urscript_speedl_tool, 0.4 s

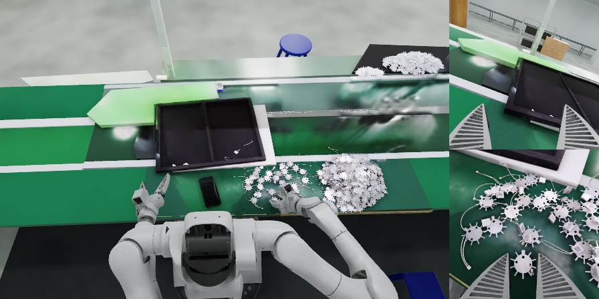R 256 1253 476, -24 86 44, 87 0 49, 42. L -322 1122 522, -5 38 92, 93 -31 18, 119. Camera 1273, 0 85 52, 100 0 0

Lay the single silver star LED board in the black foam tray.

speedl(in_tool([0.000, 0.003, 0.000, 0.00, 0.00, 0.00]), a=5) # right
rq_move(216) # right
speedl(in_tool([0.000, 0.000, 0.000, 0.00, 0.00, 0.00]), a=5) # left
rq_move(3) # left
